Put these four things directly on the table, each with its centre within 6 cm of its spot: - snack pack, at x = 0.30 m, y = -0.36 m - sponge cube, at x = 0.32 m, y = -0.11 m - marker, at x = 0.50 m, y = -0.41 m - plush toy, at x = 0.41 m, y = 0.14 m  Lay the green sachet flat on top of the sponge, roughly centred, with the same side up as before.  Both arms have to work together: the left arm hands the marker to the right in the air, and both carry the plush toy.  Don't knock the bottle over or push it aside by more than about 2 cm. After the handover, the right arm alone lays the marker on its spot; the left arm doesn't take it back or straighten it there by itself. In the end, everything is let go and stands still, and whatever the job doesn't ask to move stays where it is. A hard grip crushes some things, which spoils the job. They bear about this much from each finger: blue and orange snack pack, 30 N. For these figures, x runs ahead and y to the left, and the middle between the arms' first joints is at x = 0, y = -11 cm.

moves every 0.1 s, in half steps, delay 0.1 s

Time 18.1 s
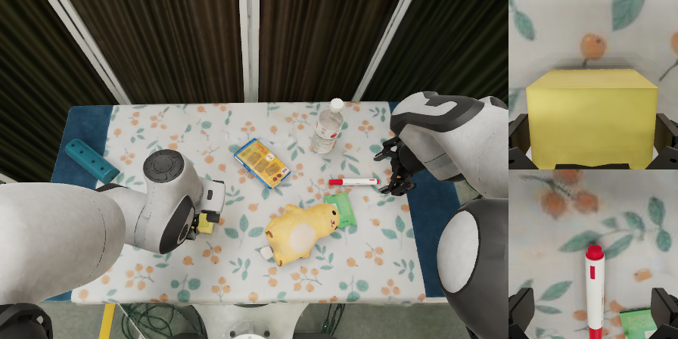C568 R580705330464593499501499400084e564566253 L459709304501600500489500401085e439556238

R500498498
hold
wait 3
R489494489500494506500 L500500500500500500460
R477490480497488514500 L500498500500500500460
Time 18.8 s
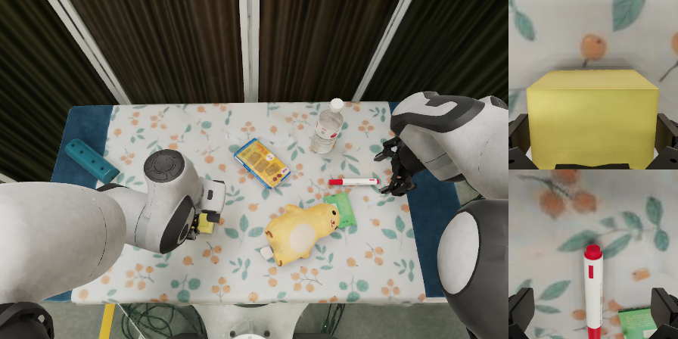C568 R579705329463593498501499400084e564565253 L460709304501600500489500401084e440556238

R472488476497486518500 L500498500500500500460
R474488478499486518500 L498498500500500500468
R472490478499486518500 L500472498500500502473
R470488478497486518500 L500446498500500502474
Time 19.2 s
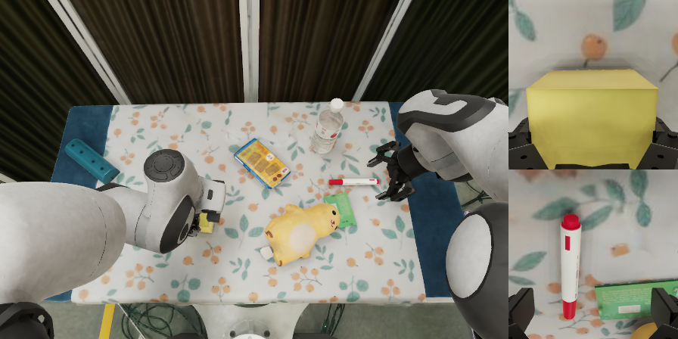C568 R574703324453588491512497401084e565565252 L460708304500600500489500401066e439556236

R471488480497488518500 L515438487500494500475
R473488480497486518500 L528452476500488500490
R473490480499486518500 L547484463500484500490
R473490480497486518500 L555494462500482500490
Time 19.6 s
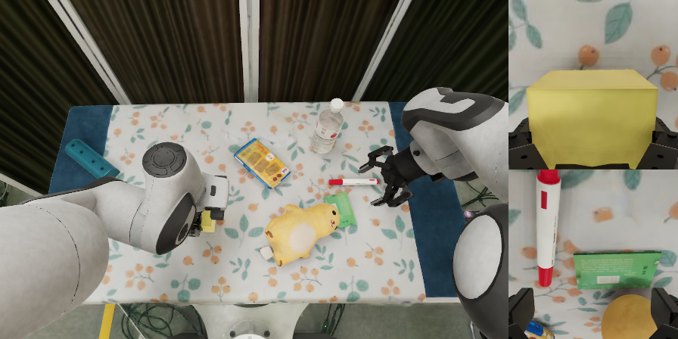C568 R568700319444581484523496403084e567565251 L464698301500600500495500400066e438552227

R473492480497486518500 L553502462500482500490
R473490480497486518500 L551502466502482500490
R475492480499488516500 L553500464502482500490
R474490478499488514500 L553500464500482500490
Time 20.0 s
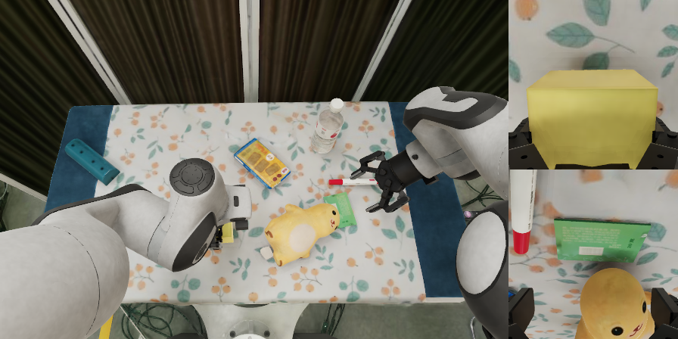C568 R562698313436573475533497406084e568565252 L475698293500600500509500400066e440551224

R483496489499494508500 L530500478500490500490
R485498489497494508500 L521510484500492500490
R485498489499492510500 L519520485500488498490
R483498489499490512500 L530524480500490498490
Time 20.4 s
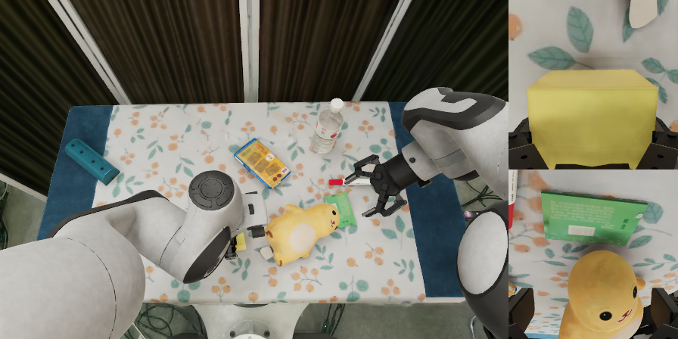C568 R558696310433568470539498408084e568566252 L482700288500600500518500402066e442551224

R488504495500496506500 L519524489
R492504497 L504520498
R492506499500498502500 L500518504
R492506499 L500516502
